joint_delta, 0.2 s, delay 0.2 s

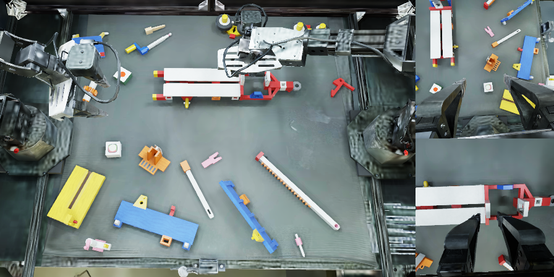R joints -16 10 12 -15 62 80, 154 -87 110, 25 3 -97, 2 -100 -3, 24. L joints -2 -46 36 1 62 -3, -1 224 266, -1 -60 -80, -100 0 1, 60. Camera -362 5 993, 35 0 -93, 1 -100 0

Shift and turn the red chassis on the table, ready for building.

R495522507499480498499
